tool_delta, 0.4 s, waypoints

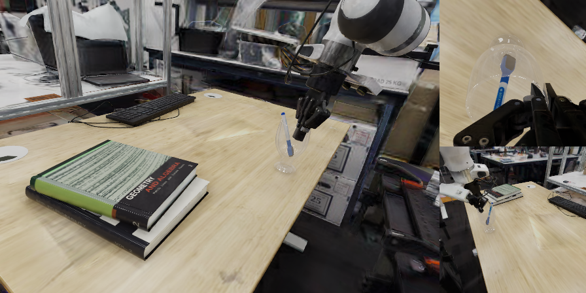R 224 226 590, -21 98 -7, 8 -5 -100, 8. Camera 346, 5 43 90, 99 -11 0

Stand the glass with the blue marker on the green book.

R481504417500501500492
